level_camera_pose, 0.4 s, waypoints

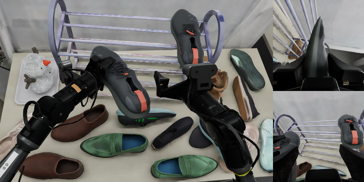R 154 553 328, -33 43 84, 94 21 27, 99. L -34 602 374, 59 25 76, 12 -97 22, 46. Camera 1046, 8 90 44, 100 -9 0
R538638332467543584594521527099 L492651343559525576512403522046

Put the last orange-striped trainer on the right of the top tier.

R528635318447542574585534541100 L492651345559525576512403522000
